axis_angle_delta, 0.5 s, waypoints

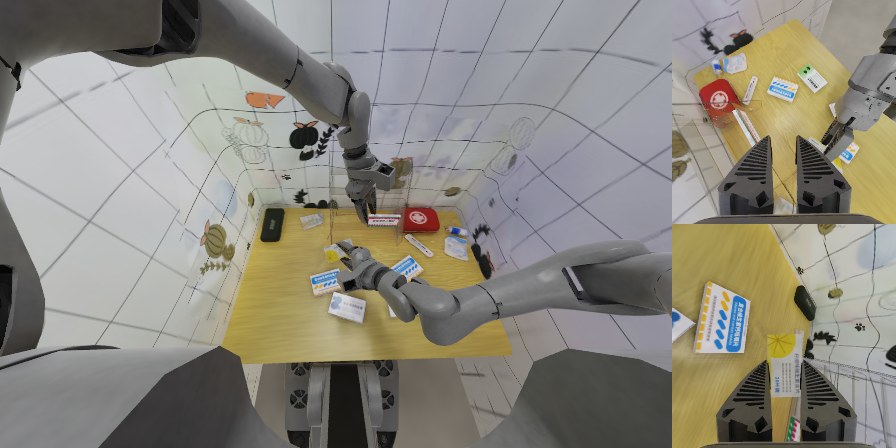R 395 8 119, 68 42 -60, 55 25 80, 57. L 464 -85 244, -9 -25 -96, -82 56 -8, 45. Base. Head 0 53. Camera 53 25 745, 60 1 -80, 1 -100 0

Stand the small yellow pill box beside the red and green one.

right position: 0.2 -1.6 1.8; rotation: 0.41 -0.90 -0.16 8.2; gripper: 5.4
left position: -1.7 1.8 0.4; rotation: 0.05 0.06 -1.00 13.5; gripper: 12.0
base: 0.0 0.0 0.0
head: 0.0 -0.1
